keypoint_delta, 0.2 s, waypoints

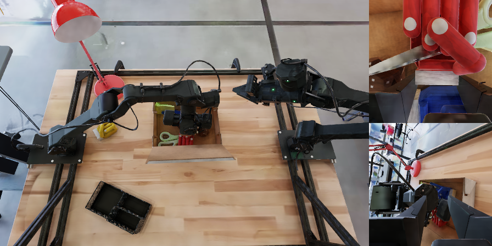R 188 602 381, -76 54 37, 62 77 15, 29. L 21 808 331, -1 99 -15, -100 1 9, 48. Camera 834, 1 92 40, 100 -1 0

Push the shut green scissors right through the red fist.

R500500500503504501497497499 L500503499539499497454500505
